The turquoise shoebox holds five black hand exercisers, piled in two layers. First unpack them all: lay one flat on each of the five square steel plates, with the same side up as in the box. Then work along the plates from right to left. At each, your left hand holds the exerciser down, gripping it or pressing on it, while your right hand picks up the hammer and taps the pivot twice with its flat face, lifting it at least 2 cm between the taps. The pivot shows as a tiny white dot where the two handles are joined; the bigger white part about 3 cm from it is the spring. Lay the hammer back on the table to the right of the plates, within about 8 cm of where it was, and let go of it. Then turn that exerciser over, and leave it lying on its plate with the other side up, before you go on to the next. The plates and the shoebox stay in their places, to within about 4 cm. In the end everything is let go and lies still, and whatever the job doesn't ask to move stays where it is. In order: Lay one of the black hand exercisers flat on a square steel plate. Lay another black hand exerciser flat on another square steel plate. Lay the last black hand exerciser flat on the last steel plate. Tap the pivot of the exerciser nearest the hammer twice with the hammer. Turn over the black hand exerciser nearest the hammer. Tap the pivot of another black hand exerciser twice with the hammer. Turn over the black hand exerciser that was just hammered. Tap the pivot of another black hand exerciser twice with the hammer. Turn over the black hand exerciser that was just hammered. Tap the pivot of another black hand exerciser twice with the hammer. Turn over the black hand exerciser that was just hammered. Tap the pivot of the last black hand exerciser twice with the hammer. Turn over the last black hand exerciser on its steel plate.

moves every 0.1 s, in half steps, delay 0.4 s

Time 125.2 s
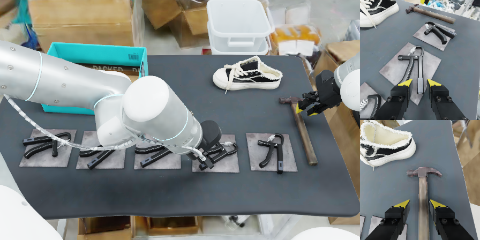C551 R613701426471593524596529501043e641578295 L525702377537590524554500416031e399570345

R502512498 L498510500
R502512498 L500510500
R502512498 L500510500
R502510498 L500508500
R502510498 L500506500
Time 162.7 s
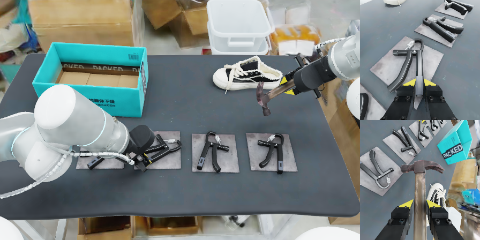C551 R587668423462583540448445566028e647591271 L479710378536590525555501417016e357595301

R502492502
R502494502
R502496502
hold
hold
hold
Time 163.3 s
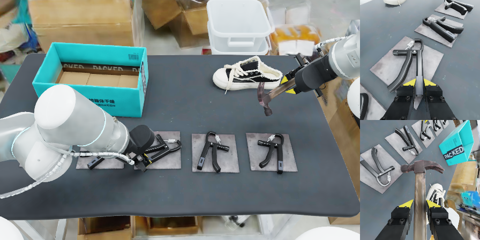C551 R588667424462584540447445564028e647592271 L479710378536590525555501417016e357595301

R486508499501498504490e502508502
R447528498502488511490e501526513
R395558492503476521490e501554531
R343580485503468530490e499578547
R309584475506464536490e495594556
R285576469511462542490e488602563
R277564463512464544490e478606567
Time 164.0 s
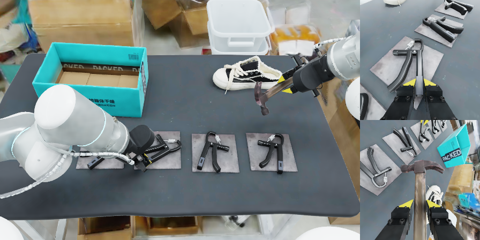C551 R582669424456580540446441560028e647596272 L479710378536590525555501417016e357595301

R282548458513468542490e472604567
R299530456512474538490e467596562
R327516458511478531490e468582552
R365508463509484525490e470562540
R415502476505490515490e480538526
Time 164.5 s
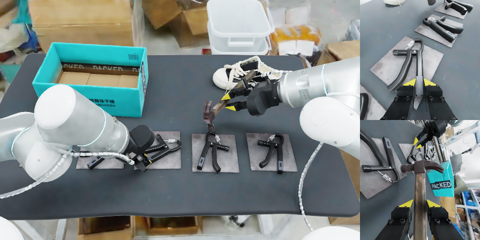C551 R541683421426559531453421539028e645616284 L479710378536590525555501417016e357595301

R462502485503496507490e491516510
R487502495
R495502495
R495502495
R495502495
